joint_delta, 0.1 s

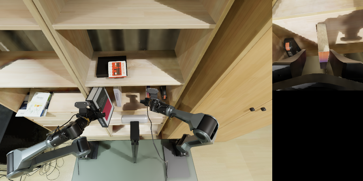R joints 48 84 -50 -39 45 80, 285 -127 126, 58 -4 -81, 11 99 4, 49. L joints -63 36 -38 39 65 -70, 180 220 224, 74 -19 -64, 9 98 -19, 42. Camera -155 0 917, 56 -2 -83, -3 -100 1

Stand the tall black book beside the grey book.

R503501503497509504499 L518560556659445445487
